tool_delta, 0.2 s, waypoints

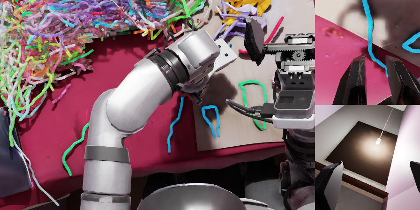R 82 517 137, -30 -88 36, 94 -35 -7, 78. L -48 904 115, -8 99 -14, 62 -6 -79, 23. Camera 940, -12 99 9, 99 12 0

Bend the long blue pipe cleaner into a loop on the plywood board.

R500500500500500501501 L501496508500501500501
